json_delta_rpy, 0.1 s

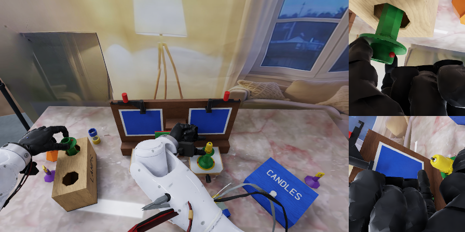R 487 -96 198, -3 -85 -52, -100 3 0, 40, tips -22 -125 182, -18 -177 185, -18 -134 104, -4 -136 98, 14 -135 95. L 492 390 183, 39 -77 -50, 89 46 -1, 27, tips 11 133 195, 10 173 183, 1 131 108, 14 131 99, 30 132 94. Camera 84 -9 723, 71 2 -70, 3 -100 0

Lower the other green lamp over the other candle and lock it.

{"right": {"position": {"x": 0.1, "y": 0.1, "z": 0.4}, "rotation": {"roll": -0.1, "pitch": -0.1, "yaw": 0.0}, "grip": 0.44}, "left": {"position": {"x": -0.1, "y": -0.2, "z": 11.7}, "grip": 0.00}}
